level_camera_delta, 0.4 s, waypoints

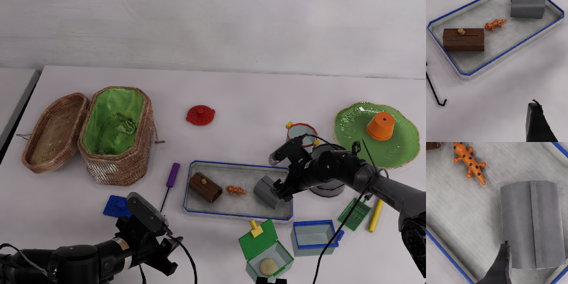R 182 871 559, -31 88 36, 75 -1 66, 71. L -85 750 359, 53 64 56, 73 0 -69, 35. Camera 957, 0 78 62, 100 0 0

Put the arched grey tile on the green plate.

R491515494498495500499 L500500500500500500499
